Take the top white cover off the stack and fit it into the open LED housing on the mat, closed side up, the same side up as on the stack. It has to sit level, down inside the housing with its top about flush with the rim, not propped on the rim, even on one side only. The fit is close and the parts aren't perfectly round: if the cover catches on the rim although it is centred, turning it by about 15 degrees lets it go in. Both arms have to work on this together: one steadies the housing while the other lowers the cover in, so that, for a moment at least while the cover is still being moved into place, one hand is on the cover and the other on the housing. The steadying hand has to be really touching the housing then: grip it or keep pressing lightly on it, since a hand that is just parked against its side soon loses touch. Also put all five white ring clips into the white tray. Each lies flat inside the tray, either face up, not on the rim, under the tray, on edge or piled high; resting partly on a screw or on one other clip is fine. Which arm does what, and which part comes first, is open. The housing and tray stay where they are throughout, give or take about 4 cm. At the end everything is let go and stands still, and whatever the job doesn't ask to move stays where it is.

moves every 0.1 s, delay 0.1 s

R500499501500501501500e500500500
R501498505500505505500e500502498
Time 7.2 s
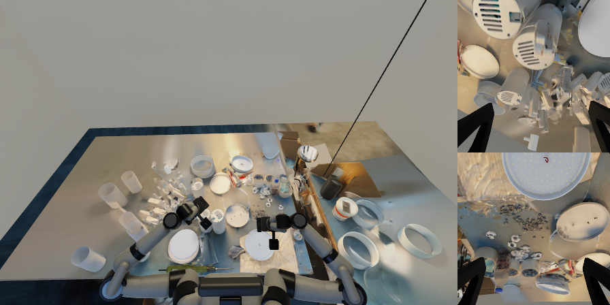C547 R548743352499595530400499500090e607710277 L455730366498594534428523434089e394701283

R503495511499511511500e501504497
R506491519499517517500e501507495
R509486526500521521500e501509494
R513483532501525525500e501512494
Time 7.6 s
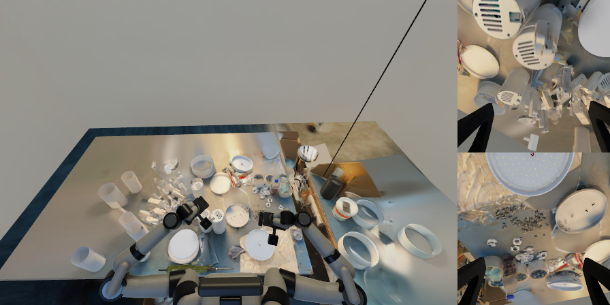C547 R550742358485595528405479522090e607712276 L455730366498594534428523434089e394701283

R518481538501528529500e500516494
R525480544502531532500e499518495
R533480549502534534500e498520497
R540485549501535536500e496523499
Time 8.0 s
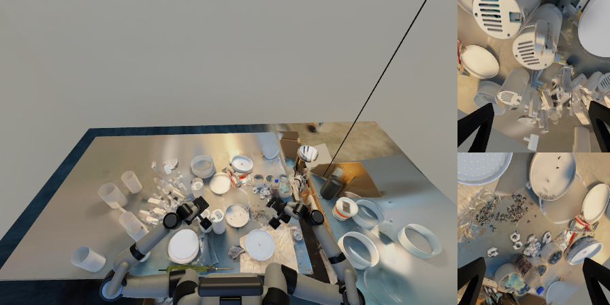C547 R558737373463585537435448555090e607718275 L455730366498594534428523434089e394701283

R544492549501536536500e494525502
R546500548500536535500e493526505
R544512545498535534500e491526510
R539524542495534533500e489527513
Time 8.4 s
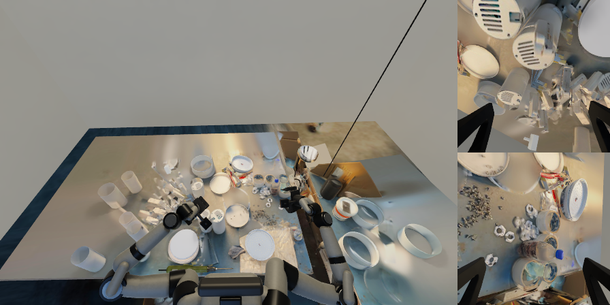C547 R578741395450562561512435576090e604729277 L455730366498594534428523434089e394701283

R529535537493531530500e487526517
R517543532491527527500e485523520
R503547528488524523500e484521522
R490549523487521519500e484518524
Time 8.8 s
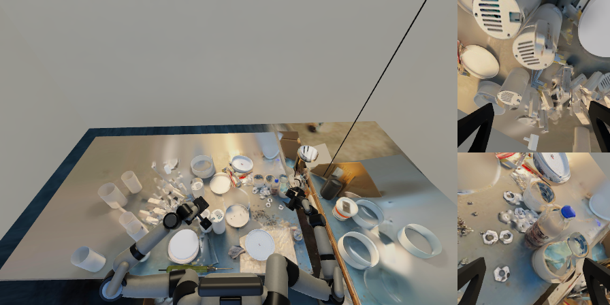C547 R586760406455556570559460570090e600737282 L455730366498594534428523434089e394701283

R479546519487516515500e483515524
R473543514486513512500e484512524
R469537510487510508500e485509522
R468529507489507506500e486507519
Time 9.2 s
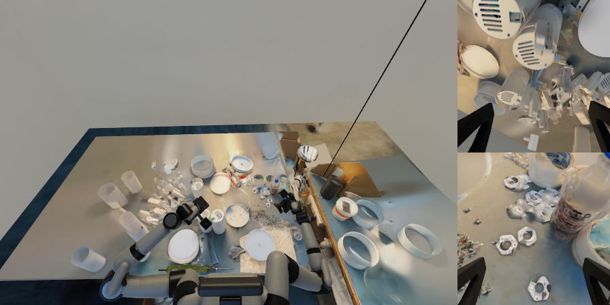C547 R576785411459565564580491560090e593743291 L455730366498594534428523434089e394701283

R472521504491504504500e488505516
R479513503494503502500e491503512
R487504504498502501500e495501508
R496498504e498500504
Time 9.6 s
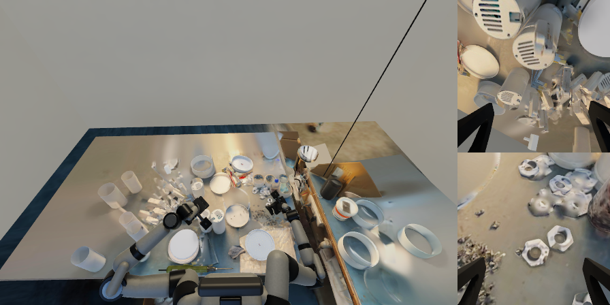C547 R567794411459570559582501557090e589745296 L455730366498594534428523434089e394701283

R500496504
R500496503
R500496503
R499496503
R499496503
R499496503
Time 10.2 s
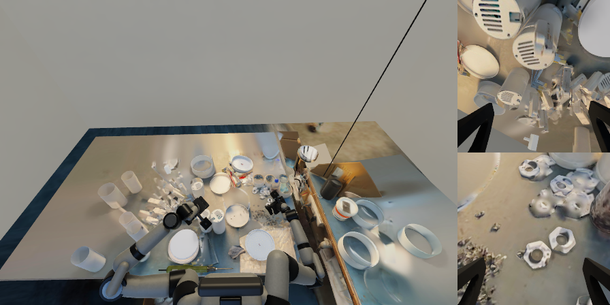C547 R567793411459570559583501556090e589745296 L455730366498594534428523434089e394701283

R500498502
hold
hold
hold
R500502501500501500460
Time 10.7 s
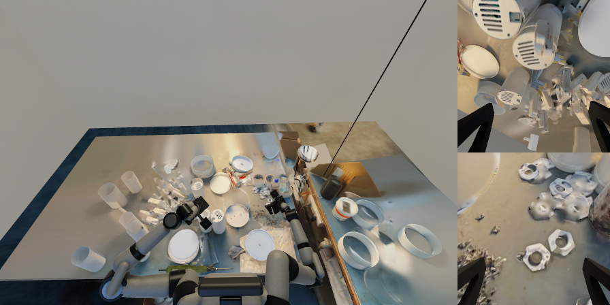C547 R567793412459569559583501556090e589745297 L455730366498594534428523434089e394701283

R500504502500503500460
R500506502499504500463
R500507501499504500484
R499508501499503500500
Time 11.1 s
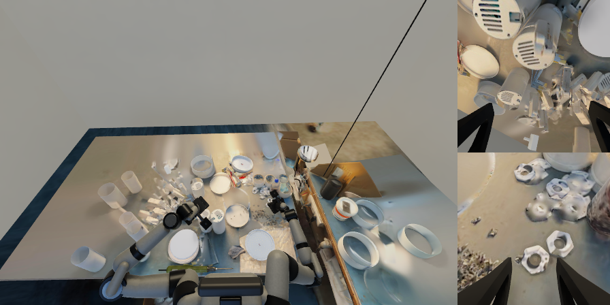C547 R567794413462569561585501552038e587747297 L455730366498594534428523434089e394701283

R499508501500503500500
R500509500499504499500
R500509500499504499500
R499509501499504500500
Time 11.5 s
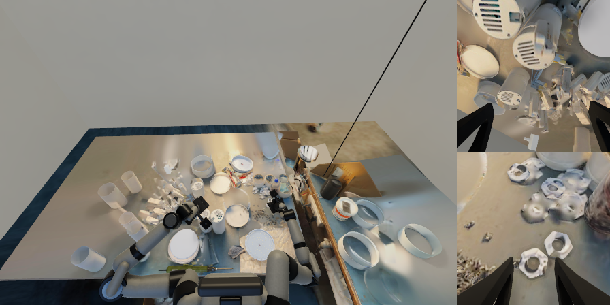C547 R566795414465569563588500548038e586748298 L455730366498594534428523434089e394701283

R499509500499504500500
R499509500499503500500
R499510500499503500500
R500511499499504499500
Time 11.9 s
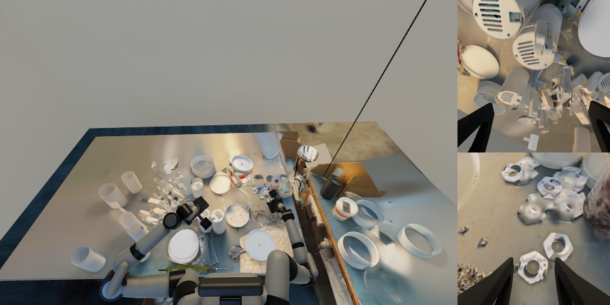C547 R566797415468569565590501543038e583750298 L455730366498594534428523434089e394701283

R499510499500504499500
R499510499499503500500
R499510499499503500500
R500509499
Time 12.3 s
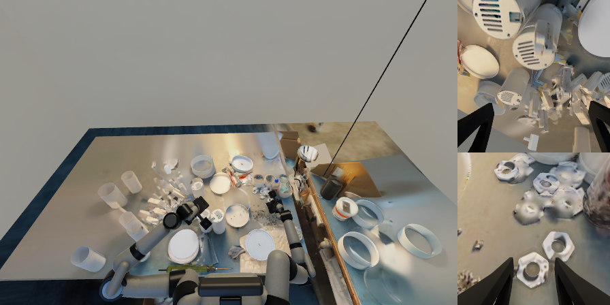C547 R566800416472569567592500538038e581752299 L455730366498594534428523434089e394701283

R499509498
R501512497
R501511497
R499511497
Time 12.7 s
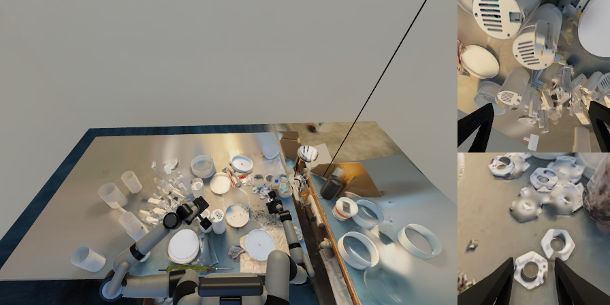C547 R566801416473569567593500538038e580752299 L455730366498594534428523434089e394701283

R499510498
R499510497
R499508497
R499507498
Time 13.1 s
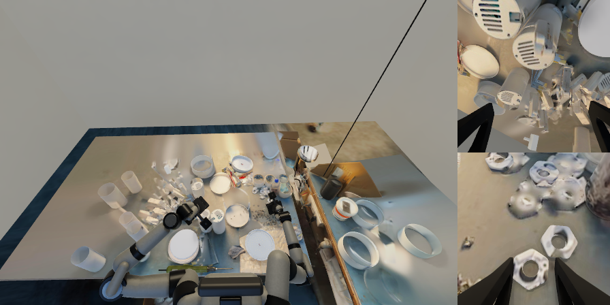C547 R566804416473569567593500538038e580753299 L455730366498594534428523434089e394701283

R500508498
R500508498
R498508498
R498508498
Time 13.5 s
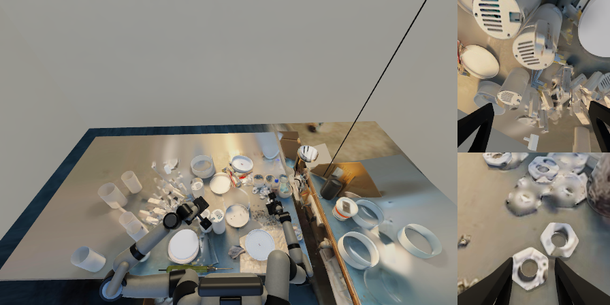C547 R566805416473569567593500537038e579753299 L455730366498594534428523434089e394701283

R499509497
R500500500500500500500
hold
hold
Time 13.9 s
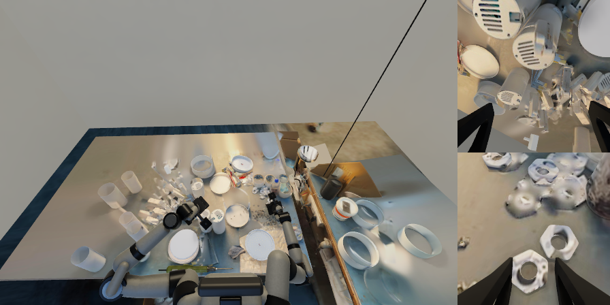C547 R566805416473569568593499537038e579753299 L455730366498594534428523434089e394701283

R500503499
R500502499500500500471
R499500499500500500471
R500500499500500500484
R501502499500500500492
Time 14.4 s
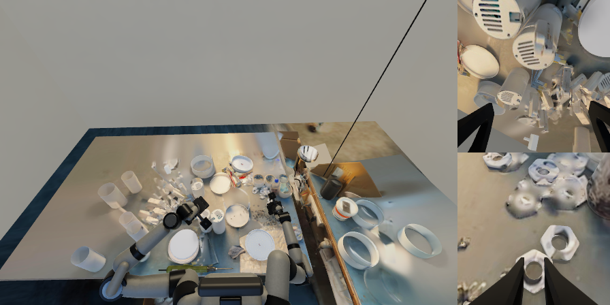C547 R566805416473569567593500537018e579753299 L455730366498594534428523434089e394701283

R500502499500500500492
R500501499500500500492
R496495498
R492489497499499500490
R477479494499494499490
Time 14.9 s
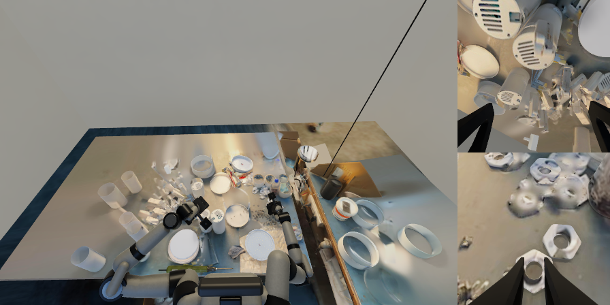C547 R564804415473570566593500538018e579753299 L455730366498594534428523434089e394701283

R465471492500490499490
R447473488499484499490
R439478485497479498490
R433484484497475497490
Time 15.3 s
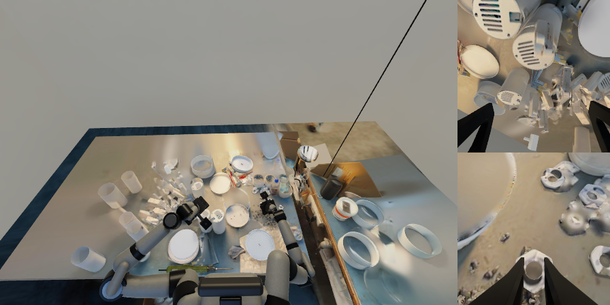C547 R548796410463571560585500552018e581751299 L455730366498594534428523434089e394701283

R436486487499474497490
R437495486499474497490
R436500487498475497490
R444507490498480497490
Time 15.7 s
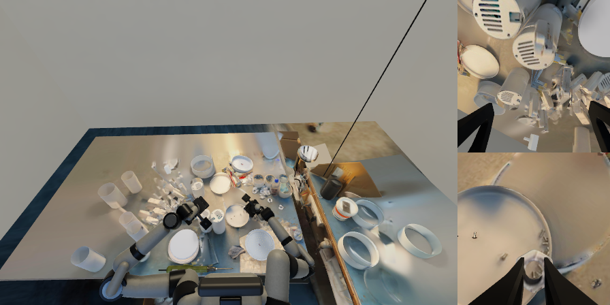C547 R517795401447576537557500582018e580745307 L455730366498594534428523434089e394701283

R447509492500483499490
R462512495500490500490
R475515496499494500490
R488510499
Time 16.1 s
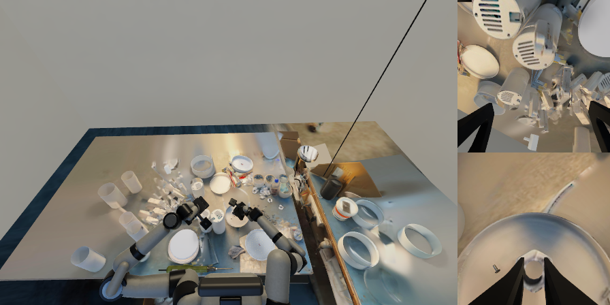C547 R501801398443577527543501590018e574745312 L455730366498594534428523434089e394701283

R493505500
R497500501501499501525
R498500500501500500525
R499499500500500500519
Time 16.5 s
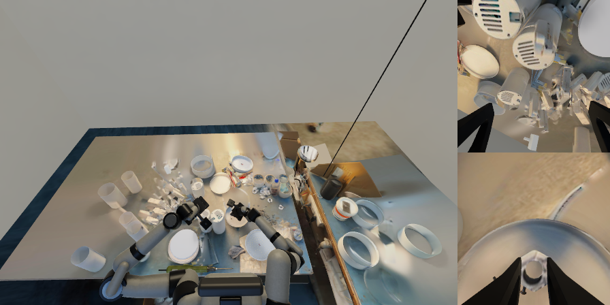C547 R499802398442577527542500591039e573746313 L455730366498594534428523434089e394701283

R500500501
hold
hold
hold
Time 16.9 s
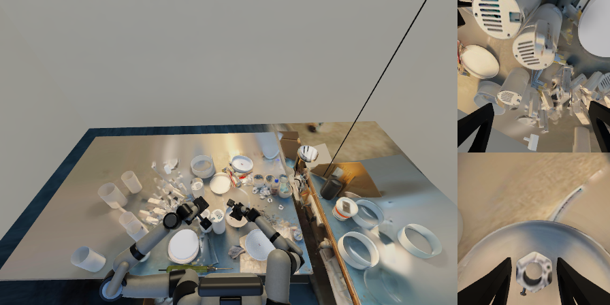C547 R499802398442577527542500591042e574745313 L455730366498594534428523434089e394701283

R506495502
R511489503500502499500
R530482509499505498500
R545476516499507497500
R563481523498509496500
R569487522497510496500
